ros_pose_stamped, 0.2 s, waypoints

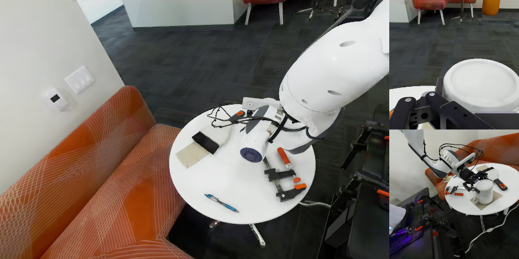R 547 -129 111, 17 -95 -25, -98 -17 -1, 86. Camera 354 528 718, 50 -48 -72, -82 -54 -20
pose: {position: {x: 0.5471, y: -0.1287, z: 0.1110}, orientation: {x: 0.603, y: -0.511, z: 0.472, w: 0.391}}
gripper: {position: 0.0864}

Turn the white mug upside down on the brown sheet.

pose: {position: {x: 0.5467, y: -0.1264, z: 0.1125}, orientation: {x: 0.606, y: -0.510, z: 0.469, w: 0.390}}
gripper: {position: 0.0466}
